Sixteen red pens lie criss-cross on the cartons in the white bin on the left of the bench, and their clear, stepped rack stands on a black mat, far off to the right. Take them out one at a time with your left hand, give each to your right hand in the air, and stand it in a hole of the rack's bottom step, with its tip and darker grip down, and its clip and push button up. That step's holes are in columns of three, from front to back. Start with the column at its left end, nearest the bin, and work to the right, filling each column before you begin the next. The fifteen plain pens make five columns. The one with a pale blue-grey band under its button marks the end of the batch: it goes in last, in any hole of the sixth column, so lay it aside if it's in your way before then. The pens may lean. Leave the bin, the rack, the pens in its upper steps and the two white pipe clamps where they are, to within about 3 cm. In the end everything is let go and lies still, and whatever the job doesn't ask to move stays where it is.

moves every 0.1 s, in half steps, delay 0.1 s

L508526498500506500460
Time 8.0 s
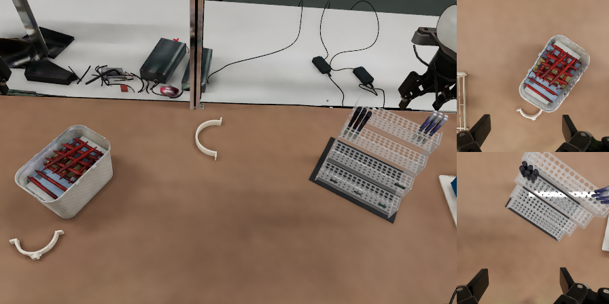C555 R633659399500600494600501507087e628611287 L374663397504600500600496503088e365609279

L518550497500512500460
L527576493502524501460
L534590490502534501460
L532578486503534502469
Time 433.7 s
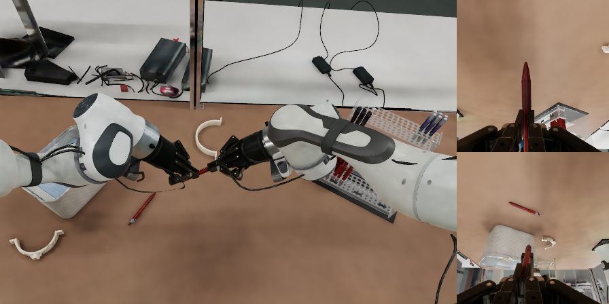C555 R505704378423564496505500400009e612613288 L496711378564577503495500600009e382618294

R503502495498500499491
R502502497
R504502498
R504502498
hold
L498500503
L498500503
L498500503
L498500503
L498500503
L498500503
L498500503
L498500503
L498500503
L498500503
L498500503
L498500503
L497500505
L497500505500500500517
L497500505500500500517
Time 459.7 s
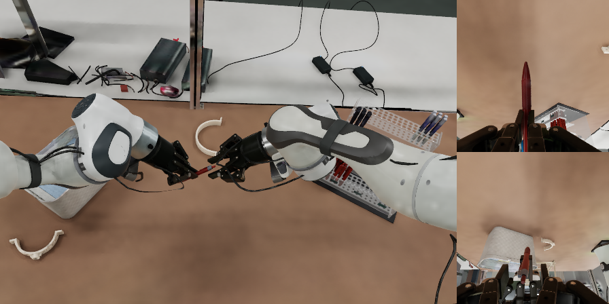C555 R505704378424564496505500400044e612613288 L495711378564577503495500600009e382618293

R504498498
R503500495
R503500495
R503500495
R505500496
R505500496
R505500496
R505500496500500500460
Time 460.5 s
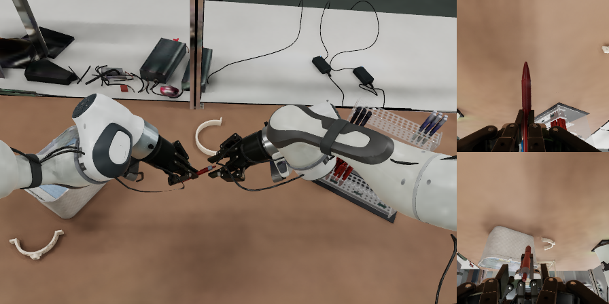C555 R505704378424564496505500400044e612613288 L495711378564576503495500600009e382618293

R505500496500500500460
R503500495500500500460
R503500495500500500475
R503500495500500500490
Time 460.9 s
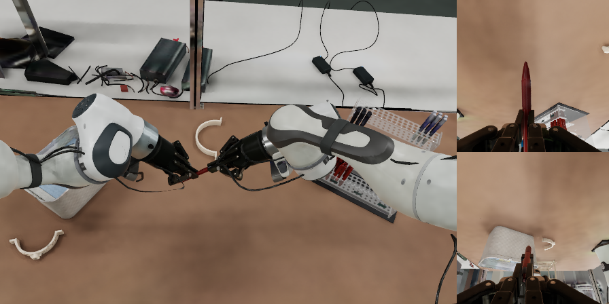C555 R505704379424564496505500400008e612613288 L495711378564576503495500600009e382618293

R503500495500500500491
R503500495500500500491
R503498495500500500491
R502498497
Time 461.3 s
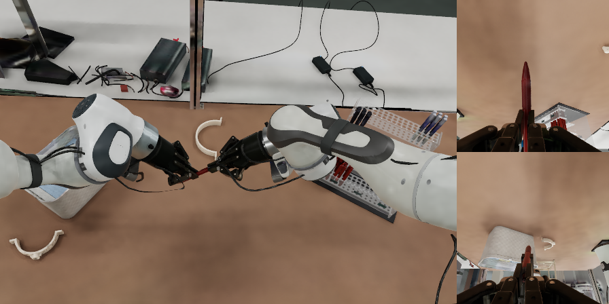C555 R505704378423564496505500400008e612613288 L495712378564576503495500600009e382618293

R502498497
R502498497
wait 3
L496500502
L496500502
L496500502
L496500502
L496500502
L496500502
L496500502
L496500502
L496500502
hold
hold
L496500502500500500536
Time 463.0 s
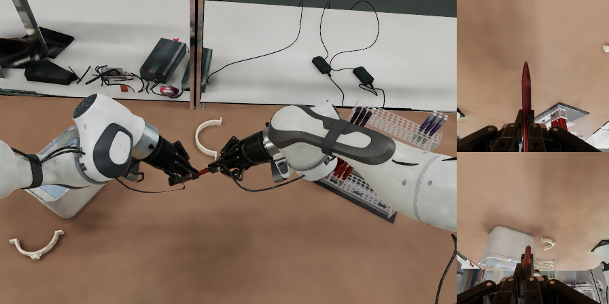C555 R506704378423564496505500400009e612613288 L496711378565576503495500600009e382618293

L496500502500500500536
L495498501500500500536
L496494495500500500524
R525486508 L500490488500502500512
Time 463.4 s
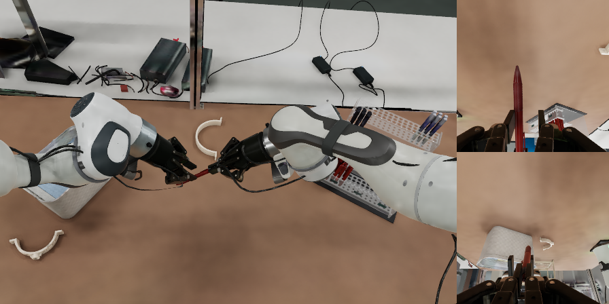C555 R506704377424564495506500400009e613613287 L494712380564576504494500600038e382618293

R548474513 L503486483
R577470516499504495491 L501484482
R596470518496506488491 L499484483
R604478518494508483491 L497486482
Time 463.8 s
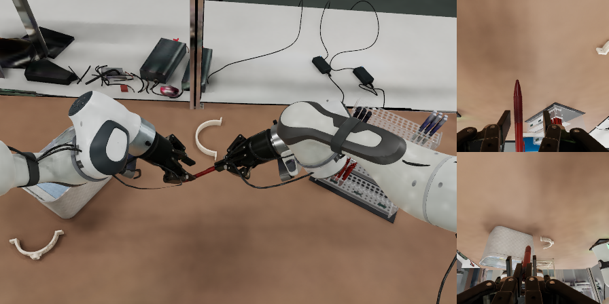C555 R513700379423564496505499400009e615611284 L493710380565576505494499600044e382618293

R605486516491510476491 L496488479
R605494516490512470491 L496488476
R605498516489514468491 L495488474495504501500
R576500513491512476491 L496490472495504501500
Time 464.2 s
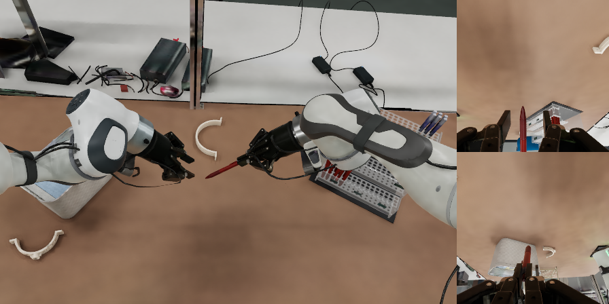C555 R527697381430571496501496400009e617609279 L493709381565576506493498600044e381617292

R575500515491512476491 L496490472495504501500
R583502517491514472491 L495488474
R597502521489516468491 L493488473
R575500519492512474491 L493490473
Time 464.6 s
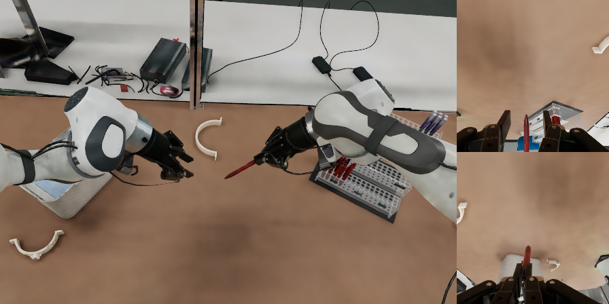C555 R538697382438578497494492401009e619608276 L492708381565576506494498600044e381617292

R578496521492514474491 L493490473
R582496526493514473491 L491488472
R595496529492516470491 L491488472
R572494527494514475491 L492490470
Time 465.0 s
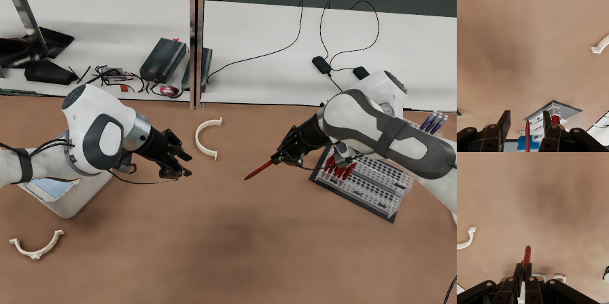C555 R551697383449586497486488402009e620607274 L491706381564576505494498600044e380616291

R575490531494514475491 L492490470
R581490532496516472491 L491490469
R593490535495518469491 L488488469
R573490534497514475491 L490490470
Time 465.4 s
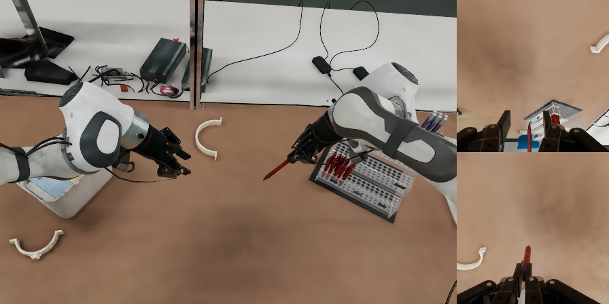C555 R563697384459591497478487403009e621607272 L490705381565576505494498600044e380616290

R575488534497514475491 L488490469
R583488536498516473491 L489490468
R597488537498518468491 L489488468
R575490534498516476491 L491490469
